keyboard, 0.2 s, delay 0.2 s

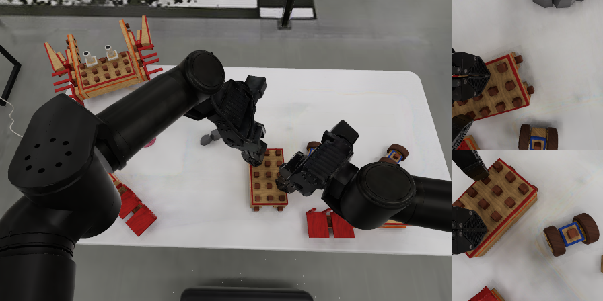R 147 667 184, -10 99 9, 71 14 -69, 0. L 79 667 251, 27 96 -10, 90 -29 -32, 0. Camera 740, 0 92 39, 100 0 0

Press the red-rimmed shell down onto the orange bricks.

R> r20 L> d3 r8 w2 l1
